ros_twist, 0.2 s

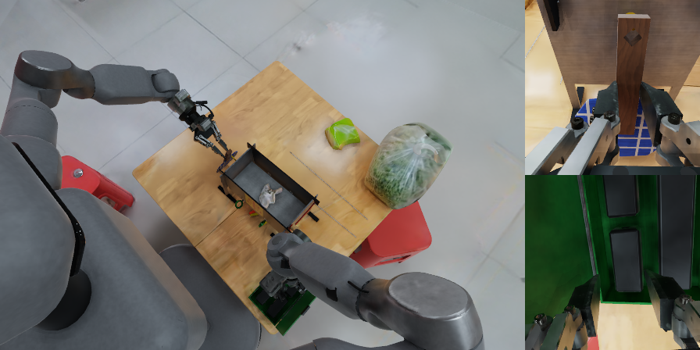R 288 -202 76, 1 -22 -98, -4 97 -22, 41. L 405 253 136, 7 -89 -45, -100 -8 0, 20. Camera 171 -177 1111, 26 28 -93, 73 -68 0

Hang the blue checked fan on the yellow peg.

right_twist: {linear: {x: 0.000, y: 0.000, z: 0.000}, angular: {x: 0.00, y: 0.00, z: 0.00}}
right_gripper: {position: 0.042}
left_twist: {linear: {x: 0.003, y: -0.032, z: -0.010}, angular: {x: -0.01, y: 0.01, z: 0.01}}
left_gripper: {position: 0.000}
